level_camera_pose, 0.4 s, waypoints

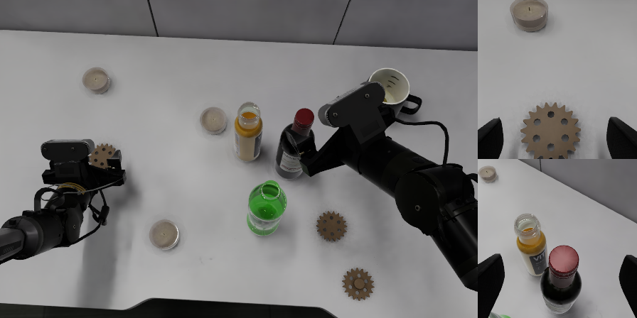R 116 588 274, -44 60 67, 84 0 54, 85. L -276 803 297, 2 64 76, 100 -1 -2, 77. Camera 865, 0 94 34, 100 0 0
R529647318456560567584500554085 L431701324502564576600499498077

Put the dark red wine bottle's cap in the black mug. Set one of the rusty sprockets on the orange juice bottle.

R529647319456560567584500554086 L430701324501564577600500499078
